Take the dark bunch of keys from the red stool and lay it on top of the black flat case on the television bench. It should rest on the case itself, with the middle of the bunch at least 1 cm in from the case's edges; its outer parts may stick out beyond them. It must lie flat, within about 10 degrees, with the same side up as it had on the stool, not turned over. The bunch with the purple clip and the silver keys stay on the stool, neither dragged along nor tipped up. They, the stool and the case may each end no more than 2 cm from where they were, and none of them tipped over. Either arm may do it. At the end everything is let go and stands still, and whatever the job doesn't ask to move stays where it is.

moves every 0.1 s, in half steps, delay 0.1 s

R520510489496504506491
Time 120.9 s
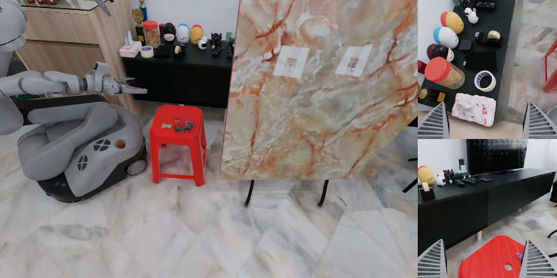C547 R419640471571537560565498424118e283589383 L364586579543584532512530405119e252507564

R542520480489506512491
R564530471485510519495
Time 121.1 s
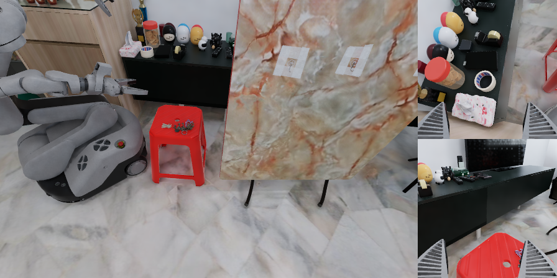C547 R421643469571541558564498423112e285593384 L364586579543584532512530405119e252507564

R576536467484512522500
R578538469486512523500
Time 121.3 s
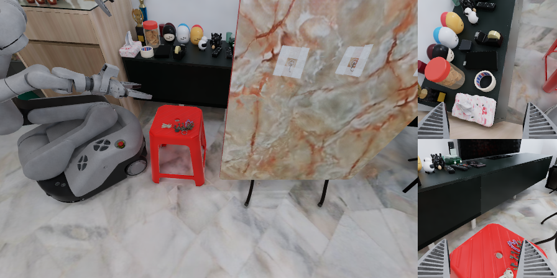C547 R427647464569550552561498421109e292605387 L364586579543584532512530405119e252507564

R577536473486510523500e675654574
R561522487490508516500e644602550
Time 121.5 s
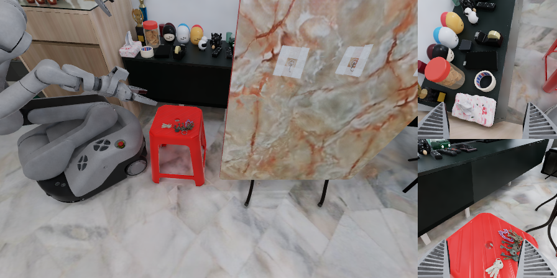C547 R434653460566559546558499419109e305620393 L364586579543584532512530405119e252507564

R546510494494506508500
R534514489494504508500
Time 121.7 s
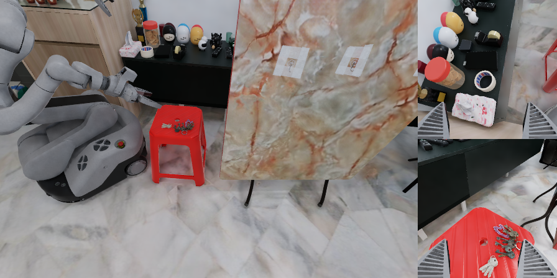C547 R439655459564563544556500417109e319629397 L364586579543584532512530405119e252507564

R535522478491506511500
R550540467485508518500e651498433
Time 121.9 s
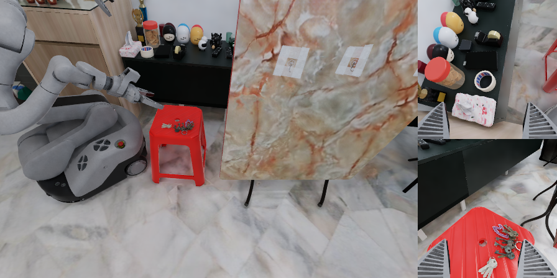C547 R441656459563565543555501417109e326630393 L364586579543584532512530405119e252507564

R568554455480512523500e671490439
R593578443477518533500e700482461
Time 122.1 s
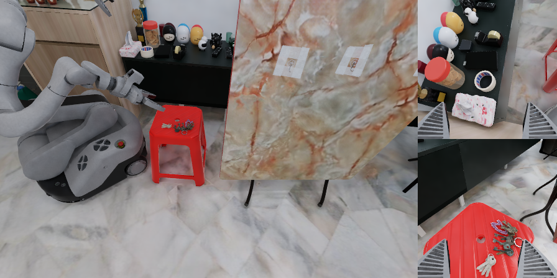C547 R443660458560569540554502416109e336630388 L364586579543584532512530405119e252507564

R615594434473522540500e727426421
R614600442473522540500e722388412
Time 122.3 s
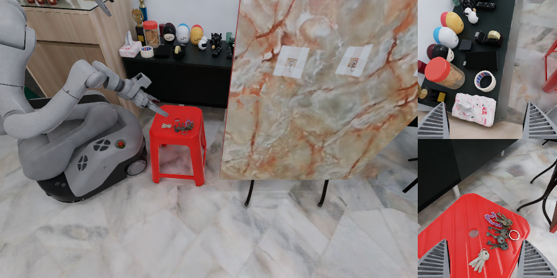C547 R448667456554576535551503414109e349628384 L364586579543584532512530405119e252507564

R609596440472522536500e697384441
R587570451476518524500e644410477
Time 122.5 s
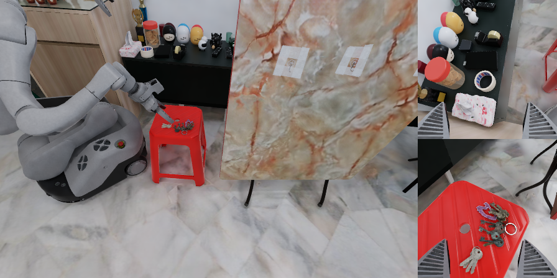C547 R454678454543586527547504412109e367621378 L364586579543584532512530405119e252507564

R570530469486514509500
R530508497495504504500
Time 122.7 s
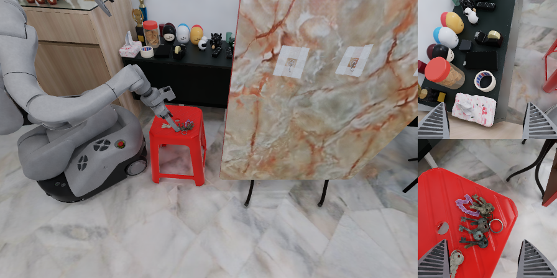C547 R461684449538591518541501409109e379613376 L364586579543584532512530405119e252507564

R515498501e518484498
R506496500e508488493
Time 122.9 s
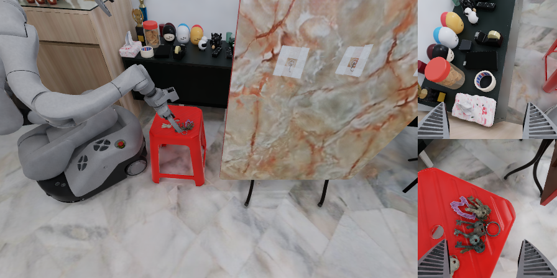C547 R463685449537591517540500408109e382612376 L364586579543584532512530405119e252507564

hold
hold
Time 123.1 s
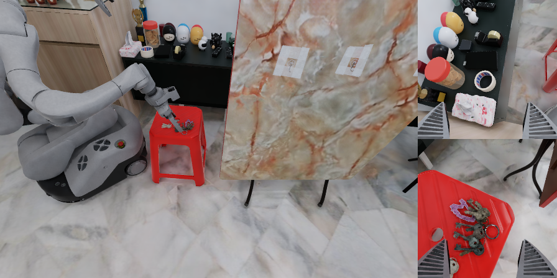C547 R465684449538591516540500408109e384610376 L364586579543584532512530405119e252507564

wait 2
R508510512
R517520522
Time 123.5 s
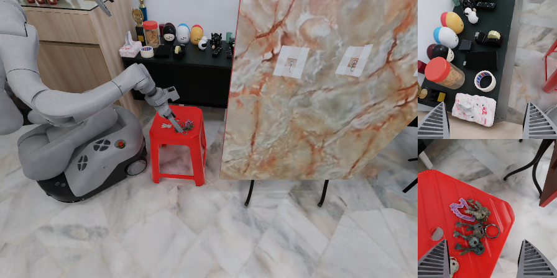C547 R464686449537592516540500408109e384610376 L364586579543584532512530405119e252507564

R536524533e533484512
R540532540503498497500e537484516
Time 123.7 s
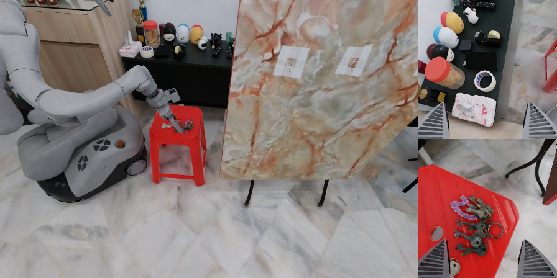C547 R464690451535592516541500409109e385610378 L364586579543584532512530405119e252507564

R544528526
R532526521
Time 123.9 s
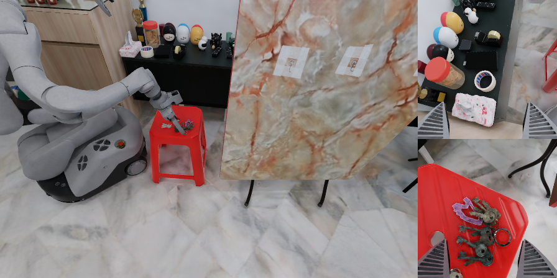C547 R467694454536592517542500409109e388609379 L364586579543584532512530405119e252507564

R518522515
R512516511e509496503
